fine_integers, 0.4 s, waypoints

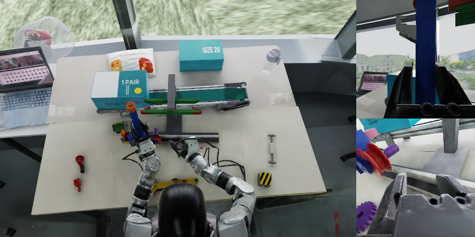R 369 27 47, 77 60 -23, 52 -79 -31, 39. L 379 166 220, 82 35 46, 41 -91 -3, 24. Camera -30 8 1063, 45 0 -90, -3 -100 -2
36935,2733,4740,-20567,-3479,-14564,3866,37885,16592,22047,-14422,-2689,-23462,2387

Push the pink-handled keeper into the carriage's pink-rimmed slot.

37628,3740,5628,-20172,-3318,-14859,3914,39046,16303,22517,-13499,-2951,-23608,0
